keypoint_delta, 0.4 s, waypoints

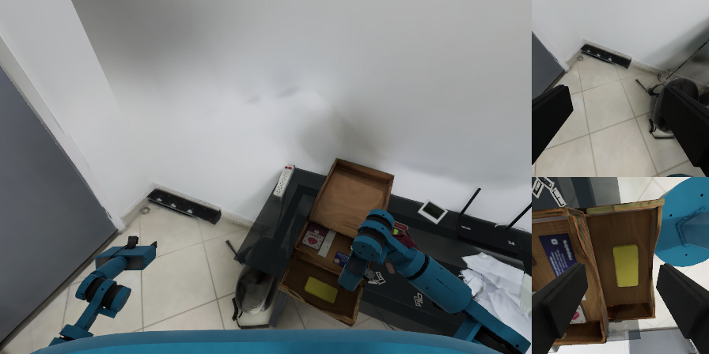R 250 760 337, -1 100 2, -56 1 -83, 59. L -437 803 470, -4 65 76, 100 2 4, 72. Base. Camera 935, 0 70 71, 100 0 0

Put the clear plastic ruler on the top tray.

R523485492495500489504501513 L500500500500500500500500500 B500500499
